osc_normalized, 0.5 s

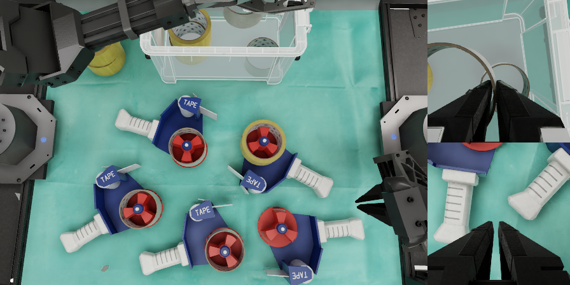R -141 -260 134, -11 48 -87, 97 23 1, 0. L 223 -85 199, 46 -13 -88, -15 -99 7, 2. Camera -133 3 687, 19 1 -98, 1 -100 -1

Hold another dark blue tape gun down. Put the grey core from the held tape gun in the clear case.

[0.029, -0.011, 0.027, -0.008, -0.007, -0.017, 1.00, 0.129, 0.028, -0.253, -0.053, -0.025, 0.130, 1.00]
